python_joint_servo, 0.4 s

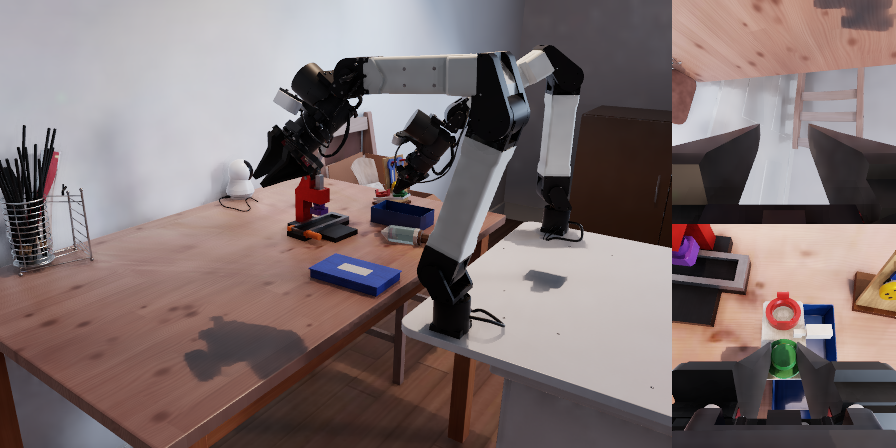R joints 32 92 56 -22 20 24, 354 -143 102, 60 0 -80, 3 -100 2, 24. L joints -1 73 71 -52 -39 -54, 309 410 253, 43 64 -64, -88 45 -14, 35. Camera -343 1109 502, 55 -77 -33, -81 -58 1
right.servo_j([0.564, 1.599, 0.977, -0.386, 0.356, 0.422])
right.gripper.move(0.024)
left.servo_j([-0.012, 1.269, 1.234, -0.912, -0.689, -0.943])
left.gripper.move(0.035)

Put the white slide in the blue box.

right.servo_j([0.515, 1.545, 0.912, -0.319, 0.339, 0.379])
right.gripper.move(0.000)
left.gripper.move(0.036)
